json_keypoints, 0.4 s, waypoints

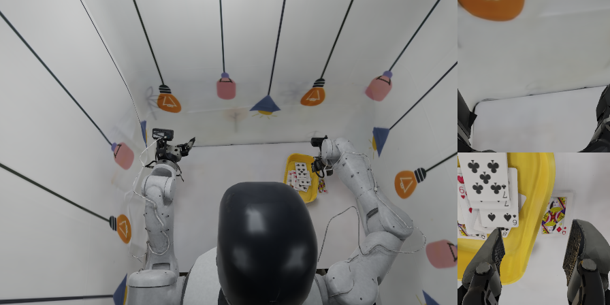R 496 -367 98, 8 -1 -100, -2 -100 1, 58. L 556 246 339, 95 -14 -26, -14 -99 2, 120. Camera 15 35 1258, 45 1 -89, -2 -100 -2
{"right": {"points": [485.7, -365.2, 218.0, 496.7, -327.7, 98.0, 495.1, -406.0, 98.9]}, "left": {"points": [441.0, 262.4, 370.2, 545.7, 176.2, 339.9, 565.3, 315.0, 337.1]}}

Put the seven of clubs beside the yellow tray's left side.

{"right": {"points": [524.5, -306.6, 214.1, 534.5, -263.9, 95.6, 531.7, -343.2, 93.3]}}
